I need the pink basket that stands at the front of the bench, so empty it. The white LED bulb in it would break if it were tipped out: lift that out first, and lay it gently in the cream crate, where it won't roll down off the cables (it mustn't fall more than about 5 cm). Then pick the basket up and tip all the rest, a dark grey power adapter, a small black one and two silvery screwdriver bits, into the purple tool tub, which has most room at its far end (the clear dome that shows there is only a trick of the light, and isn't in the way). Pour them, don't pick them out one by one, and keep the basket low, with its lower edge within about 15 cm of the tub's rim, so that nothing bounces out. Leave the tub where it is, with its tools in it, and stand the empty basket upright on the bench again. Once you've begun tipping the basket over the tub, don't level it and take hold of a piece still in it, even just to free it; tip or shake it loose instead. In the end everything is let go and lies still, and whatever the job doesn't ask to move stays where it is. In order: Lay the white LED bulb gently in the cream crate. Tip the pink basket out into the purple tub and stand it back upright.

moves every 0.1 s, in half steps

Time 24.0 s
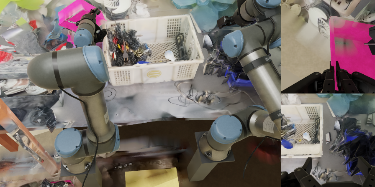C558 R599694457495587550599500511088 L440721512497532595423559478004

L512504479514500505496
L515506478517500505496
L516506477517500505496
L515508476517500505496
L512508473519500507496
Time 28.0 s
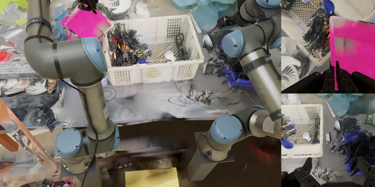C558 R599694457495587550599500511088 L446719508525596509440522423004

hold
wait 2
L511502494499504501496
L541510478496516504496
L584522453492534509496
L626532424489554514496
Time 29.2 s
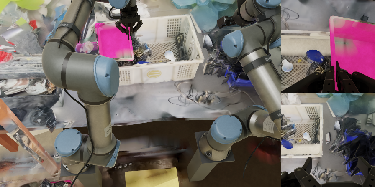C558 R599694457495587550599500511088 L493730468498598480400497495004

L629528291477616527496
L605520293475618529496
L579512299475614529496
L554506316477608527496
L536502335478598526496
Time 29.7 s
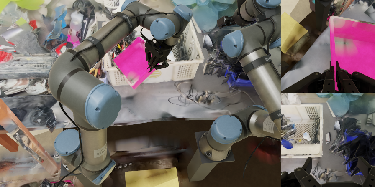C558 R599694457495587550599500511088 L513734423458589482437485576004

L523500361479586524496
L513496388482572522496
L505496419488554516496
L500496450493534510496
L500498480496514504496
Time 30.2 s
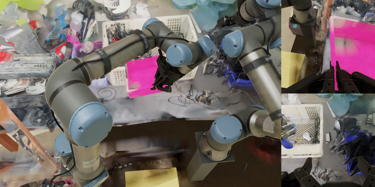C558 R599694457495587550599500511088 L515733403442581496478489597004

L500500494
hold
hold
hold
L503516503
L509556508
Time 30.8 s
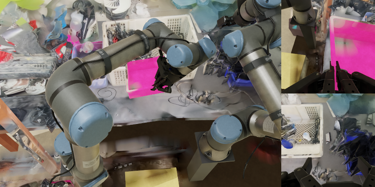C558 R599694457495587550599500511088 L516735402441581496480490597004

L516610512
L516656512
L509682508
L497686497
L487672490
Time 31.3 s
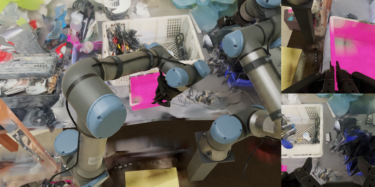C558 R599694457495587550599500511088 L517771404441581496480490597004

L483638486
L486588489
L493540493
L497510497
hold
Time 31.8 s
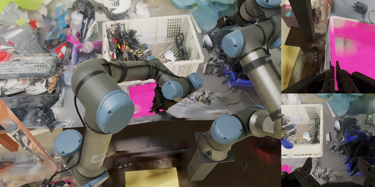C558 R599694457495587550599500511088 L515786402441581496480490597004

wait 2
L500508500
L500514500
L500520500
L500520500
L500518500
L500514500
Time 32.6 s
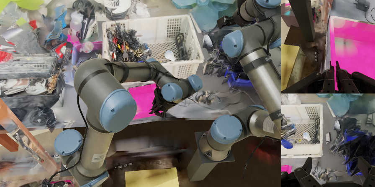C558 R599694457495587550599500511088 L515790402441581496480490597004

L500510500
L500508500
L500504500500500500536
L500502500500500500536
L500502500500500500535
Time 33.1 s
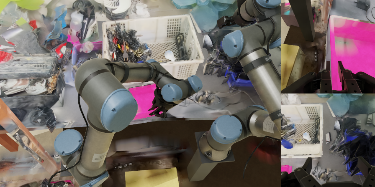C558 R599694457495587550599500511088 L515790402441581496480490597023

L499500499500500500523
L508486500500500500511
L521470501
L541430503
L550402503
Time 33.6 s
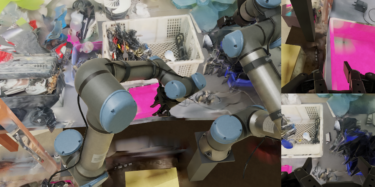C558 R599694457495587550599500511088 L519783402441580496480490597040

L545378505
L535376503
L523390502501500499540
L518408501501500499540
L508450500501500499540
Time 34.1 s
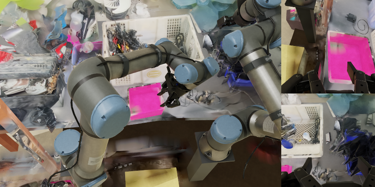C558 R599694457495587550599500511088 L526761403441581496480490597054

L506478500500500500534
L501498499500500500522
L501498499500500500510
hold
hold
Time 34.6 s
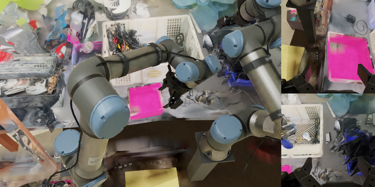C558 R599694457495587550599500511088 L526758403441581496480490597088

hold
hold
hold
hold
hold
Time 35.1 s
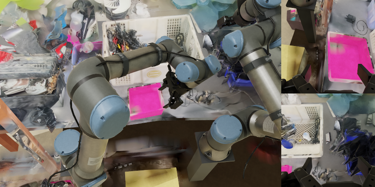C558 R599694457495587550599500511088 L526758403441581496480490597088

hold
hold
hold
hold
hold
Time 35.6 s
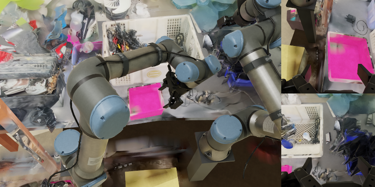C558 R599694457495587550599500511088 L526758403441581496480490597088

done
